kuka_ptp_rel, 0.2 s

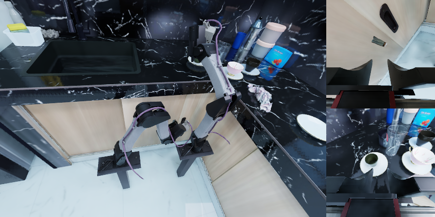R joints 14 87 116 -53 59 20, 356 -284 96, 67 -72 -20, -73 -68 -1, 45. L joints -79 118 40 40 -42 16, 195 -123 -383, 77 -44 -45, -63 -48 -61, 49. Camera -331 150 416, 65 -24 -72, -22 -97 11

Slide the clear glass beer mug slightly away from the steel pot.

R: PTP_REL {A1 -2.87, A2 0.01, A3 0.02, A4 1.10, A5 -0.92, A6 -0.92}
R: GRIP(45.0)
L: GRIP(49.7)
